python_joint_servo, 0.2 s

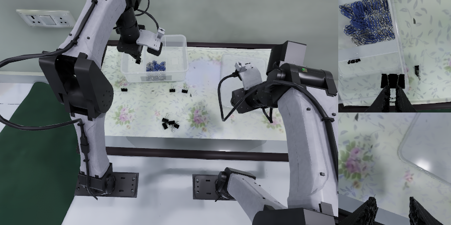R joints -13 71 61 -63 -10 -31, 256 -225 162, 32 11 -94, 34 -94 0, 34. L joints -12 127 132 -92 2 87, 419 111 170, 3 -3 -100, -99 15 -3, 9. Camera 6 -13 662, 38 1 -93, 3 -100 0
right.servo_j([-0.219, 1.234, 1.067, -1.104, -0.180, -0.545])
right.gripper.move(0.034)
left.servo_j([-0.203, 2.225, 2.298, -1.610, 0.031, 1.511])
left.gripper.move(0.009)

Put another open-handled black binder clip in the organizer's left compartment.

left.servo_j([-0.150, 2.341, 2.326, -1.515, 0.071, 1.442])
left.gripper.move(0.003)
